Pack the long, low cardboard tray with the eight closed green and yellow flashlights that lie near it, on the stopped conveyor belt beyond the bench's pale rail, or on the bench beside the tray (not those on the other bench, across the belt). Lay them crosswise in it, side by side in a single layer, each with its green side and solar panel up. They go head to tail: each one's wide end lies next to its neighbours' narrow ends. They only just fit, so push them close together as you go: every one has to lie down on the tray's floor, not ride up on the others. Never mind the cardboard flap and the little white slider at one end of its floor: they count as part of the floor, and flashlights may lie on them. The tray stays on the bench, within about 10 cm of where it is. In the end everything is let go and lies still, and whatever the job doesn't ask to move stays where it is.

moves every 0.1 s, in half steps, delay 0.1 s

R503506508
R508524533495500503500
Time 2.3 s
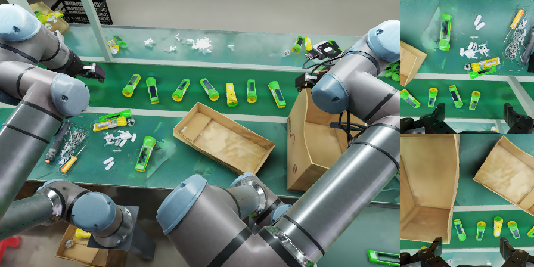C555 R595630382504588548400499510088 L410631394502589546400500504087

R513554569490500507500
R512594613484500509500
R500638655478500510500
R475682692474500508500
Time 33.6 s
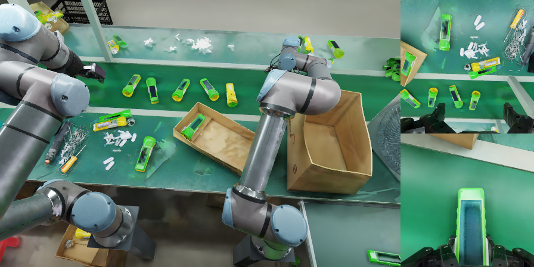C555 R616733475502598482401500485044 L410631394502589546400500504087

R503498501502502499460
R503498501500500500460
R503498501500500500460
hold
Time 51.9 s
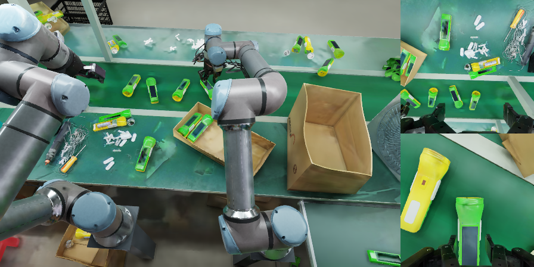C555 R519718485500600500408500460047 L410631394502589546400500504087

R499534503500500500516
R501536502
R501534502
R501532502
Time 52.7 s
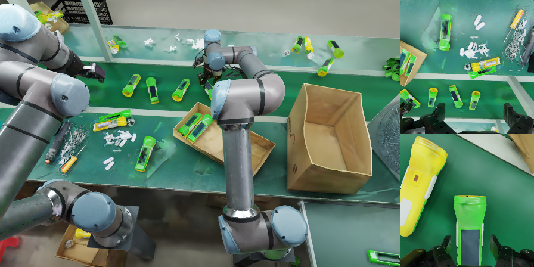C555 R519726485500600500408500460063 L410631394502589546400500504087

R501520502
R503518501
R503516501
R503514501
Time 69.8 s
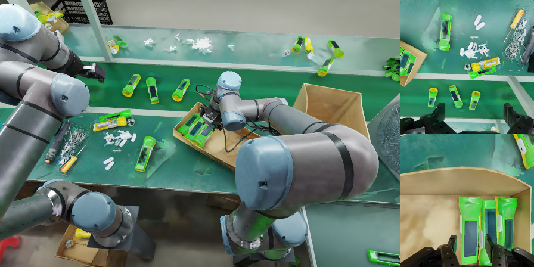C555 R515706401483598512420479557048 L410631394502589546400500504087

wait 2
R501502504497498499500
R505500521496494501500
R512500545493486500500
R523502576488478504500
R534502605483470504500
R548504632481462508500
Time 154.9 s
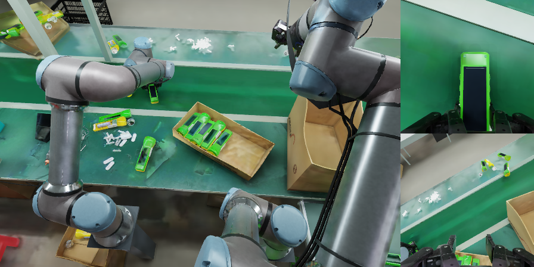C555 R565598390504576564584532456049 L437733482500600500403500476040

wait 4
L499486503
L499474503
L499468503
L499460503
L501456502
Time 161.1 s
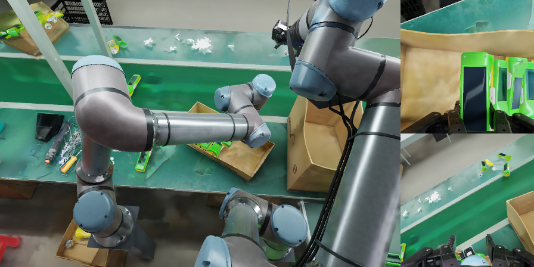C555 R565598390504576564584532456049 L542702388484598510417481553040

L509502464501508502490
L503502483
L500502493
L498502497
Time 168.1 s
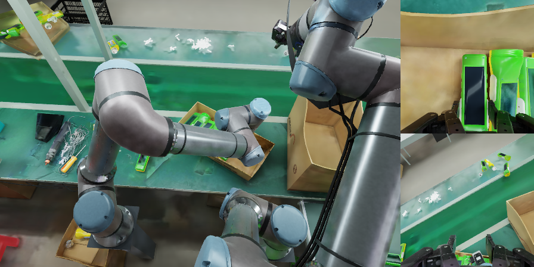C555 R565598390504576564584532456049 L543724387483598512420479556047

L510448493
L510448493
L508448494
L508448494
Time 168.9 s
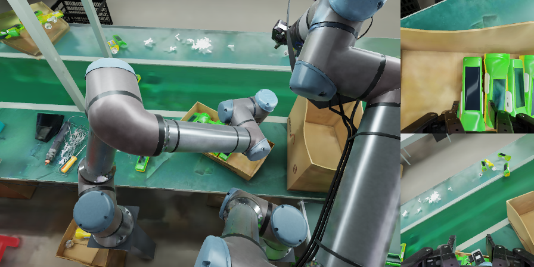C555 R565598390504576564584532456049 L545712386483598512420479556047

L508448494
L508448494
L507460495
L505472497
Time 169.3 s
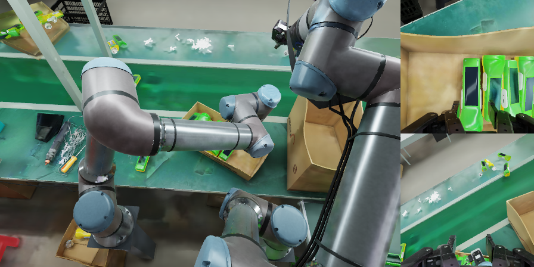C555 R565598390504576564584532456049 L546706385483598512420479556047

L502482496
L502490496
L501494497
hold
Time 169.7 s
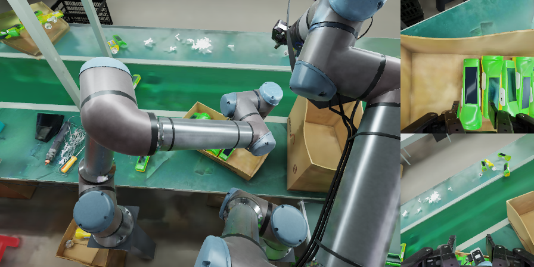C555 R565598390504576564584532456049 L546703385483598512420479556047

hold
hold
hold
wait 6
L498502511
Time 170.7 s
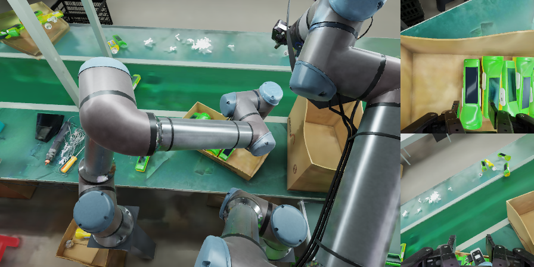C555 R565598390504576564584532456049 L546703384483598512420479556047

L486502544498496501500
L468504590496492501500
L443506649493488500500
L410510708489482498500
L367514762488478496500
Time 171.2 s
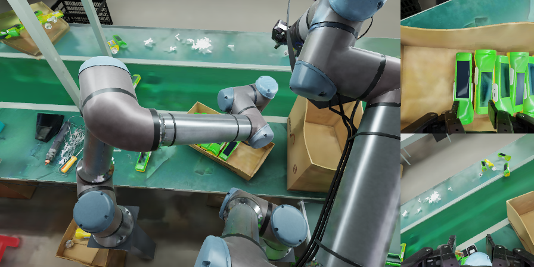C555 R565598390504576564584532456049 L543704394482598510419480554047

L386512715491482497500
L345516743489480495500
L380512678492486496500
L330518715489482495500
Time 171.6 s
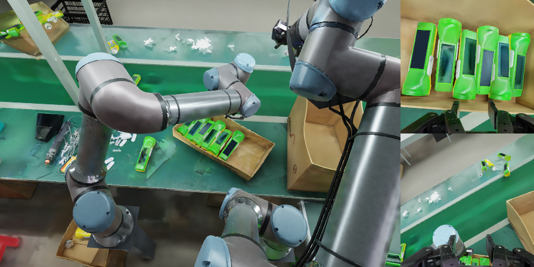C555 R565598390504576564584532456049 L528706422483599504414483548047

L365514664492486496500
L305520703491482494500
L344514654494486495500
L278520690493480493500
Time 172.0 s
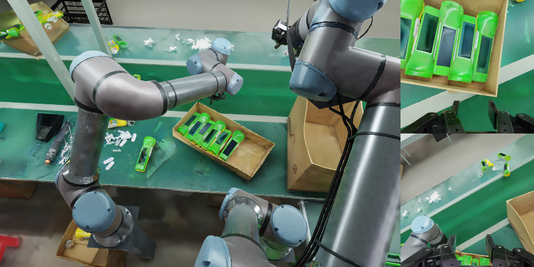C555 R565598390504576564584532456049 L510708444485599499411487543047

L323516644494486495500
L256524671494480492500
L307518629495486493500
L244524647494482492500
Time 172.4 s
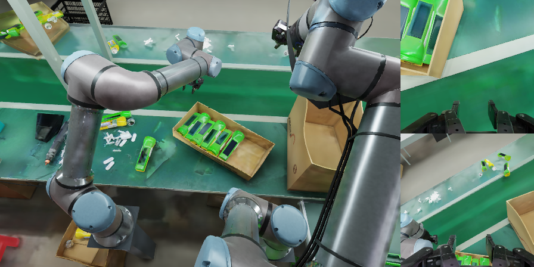C555 R565598390504576564584532456049 L486710464488599496408490537047

L300518609495486493500
L244524619496484491500
L302518586497486492500
L252524588497484492500
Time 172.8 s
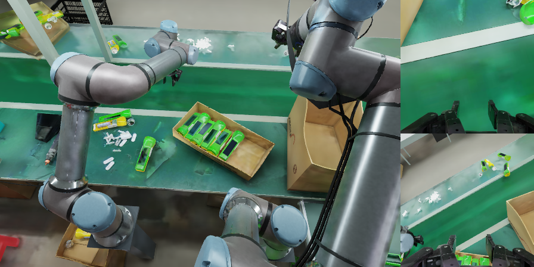C555 R565598390504576564584532456049 L459713479491599493405494531047

L310518563498488494500
L276522563498486494500
L263522554500486493500
L267522547500486493500
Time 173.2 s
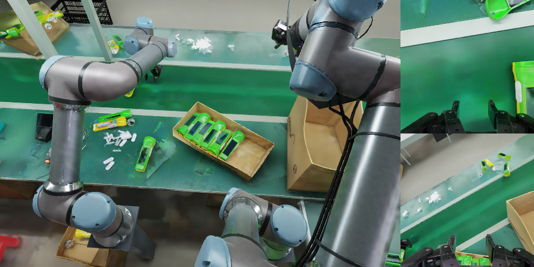C555 R565598390504576564584532456049 L433715488495599492403497525047

L305518535500490493500
L366512520499492496500
L420506511
L457504505
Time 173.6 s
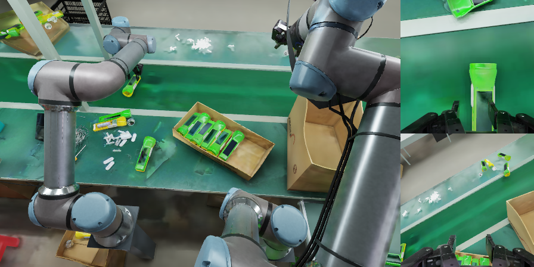C555 R565598390504576564584532456049 L409718493498600491402500521047

L480500502
L489500502
L496500501
hold
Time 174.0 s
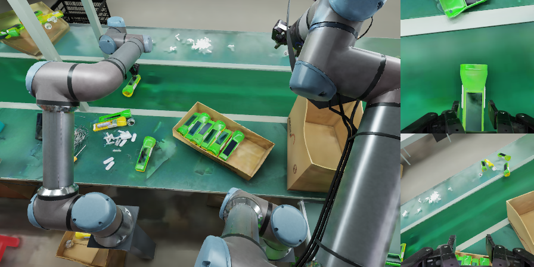C555 R565598390504576564584532456049 L406718493498600491402500520047

hold
hold
hold
L501510502500502500516
L501522502500502500516
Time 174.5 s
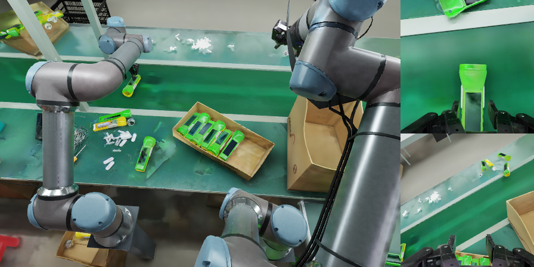C555 R565598390504576564584532456049 L405718493498600491402500520047

L501528502500502500516
L500532500500500500516
L499536498
L499534498
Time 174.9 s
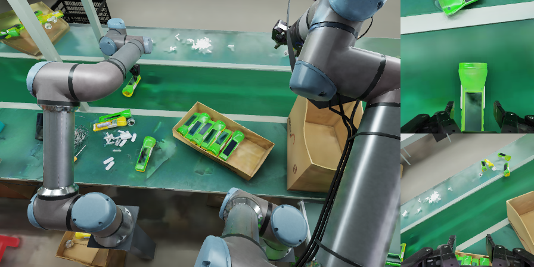C555 R565598390504576564584532456049 L405721493498600491402500520063

L499532498
L499530498
L499528498
L500526500
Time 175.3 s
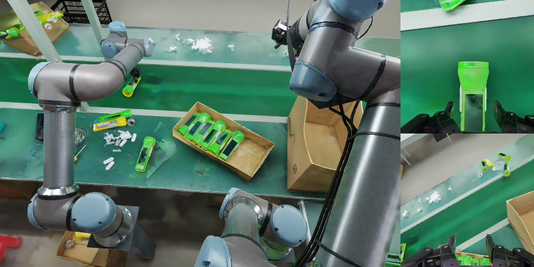C555 R565598390504576564584532456049 L405724493498600491402500520063

L500524500
L500522500
L499520498
L501518497
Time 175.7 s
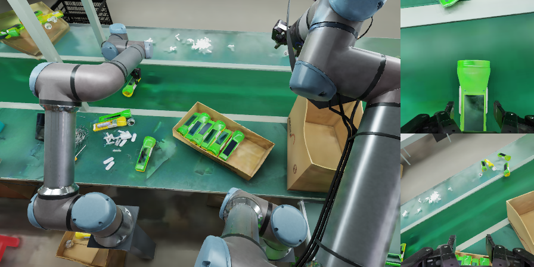C555 R565598390504576564584532456049 L405727494498600491402500520063

L501516497
L501514497
L501514497
L499512498
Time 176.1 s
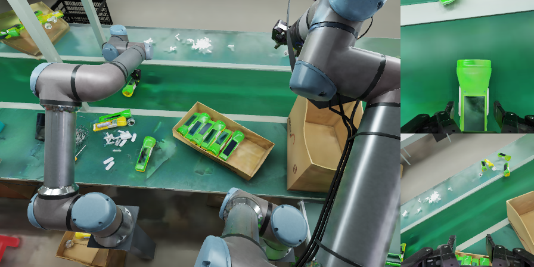C555 R565598390504576564584532456049 L405729493498600491402500520063

L499512498
L500512500
L500512500
L499512498
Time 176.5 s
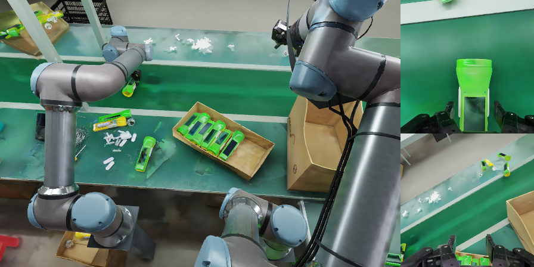C555 R565598390504576564584532456049 L405730493498600491402500520063

L501510497
L501510497
L501510497
L499512498
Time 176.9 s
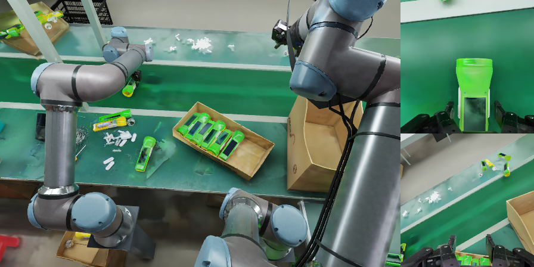C555 R565598390504576564584532456049 L405731493498600491402500520063

L500512500
L500510500
L499508498
L499506498
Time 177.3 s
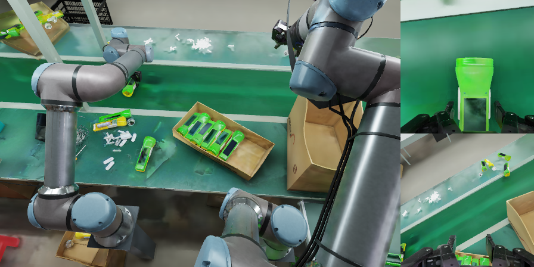C555 R565598390504576564584532456049 L405732493498600491402500520063

hold
hold
hold
hold
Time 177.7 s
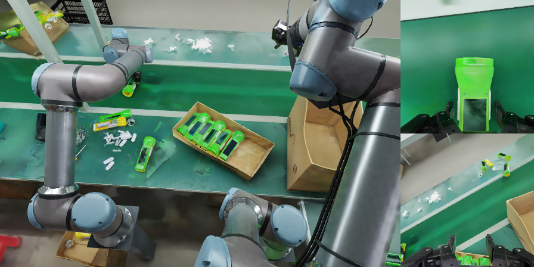C555 R565598390504576564584532456049 L405732493498600491402500520063

hold
hold
L500498500500500500460
L501498502500500500460
L501498502500500500460
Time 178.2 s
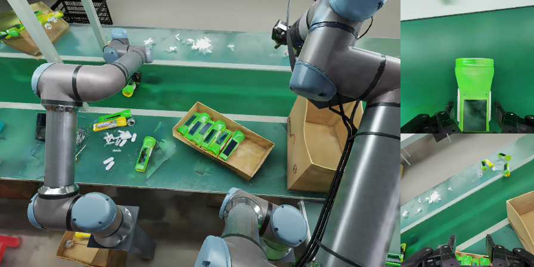C555 R565598390504576564584532456049 L405733493498600491402500520063

hold
L501498502500500500460
L501498502500500500460
L501498502502500499460
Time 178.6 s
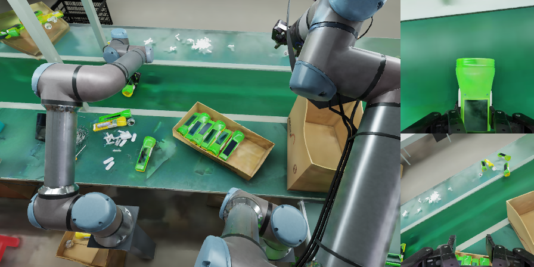C555 R565598390504576564584532456049 L405733493498600491402500520040

L500500500500500500460
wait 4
L500488500
L500476500
L500472500
L501460502
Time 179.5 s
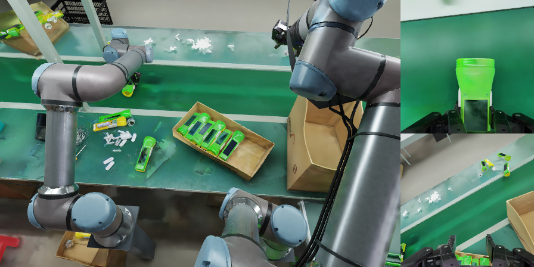C555 R565598390504576564584532456049 L405732493498600490402500520040

L501452502
L501456502
L503454501
L503452501
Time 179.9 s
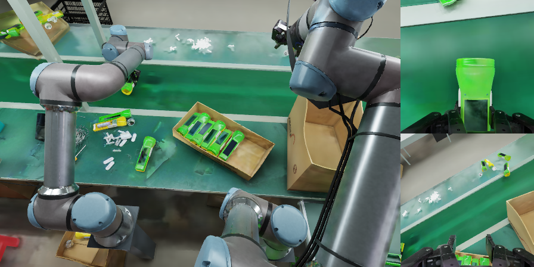C555 R565598390504576564584532456049 L405728493498600490402500520040

L503456501
L505454497
L507452495
L507456495
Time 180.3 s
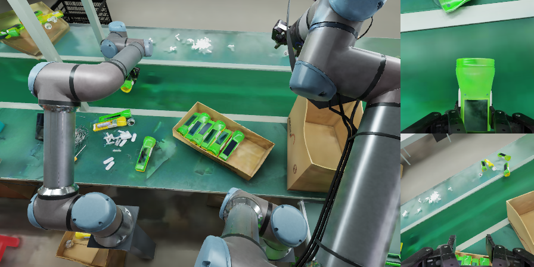C555 R565598390504576564584532456049 L405723493498600490402500520040

L509454496
L511452495
L511458495
L511456495
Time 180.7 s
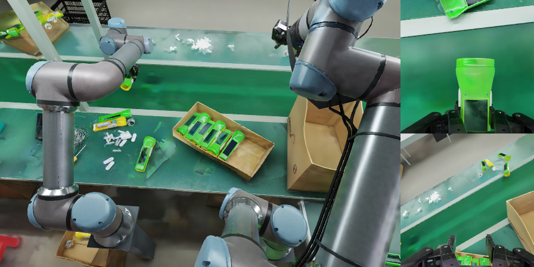C555 R565598390504576564584532456049 L406719492498600490402500520040

L512454492
L510458493
L512454492
L512452492
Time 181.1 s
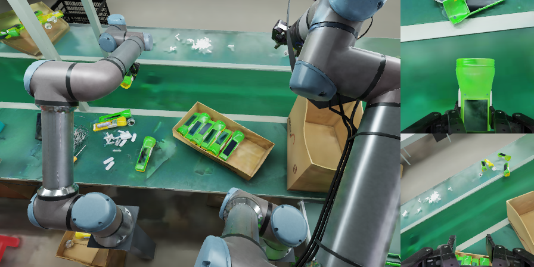C555 R565598390504576564584532456049 L408714491498600490402500520040

L511458495
L513456494
L513454494
L510458493
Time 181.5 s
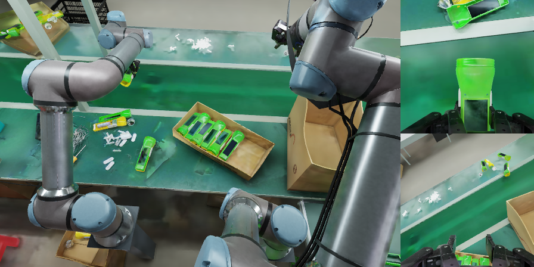C555 R565598390504576564584532456049 L409710490498600490402500520040

L508466494
L505476497
L504484499
L503488501
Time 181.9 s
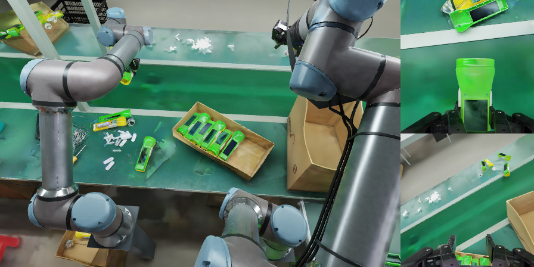C555 R565598390504576564584532456049 L410706489498600490402500520040

L503492501
L501494502
hold
hold
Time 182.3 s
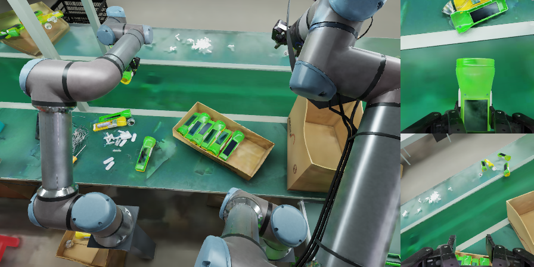C555 R565598390504576564584532456049 L410705489498600491402500520040

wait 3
L500504500
L500504500
L500504500
hold
L513504498
L553502492500504500490
L616500481499508503490
L691496463499512506490
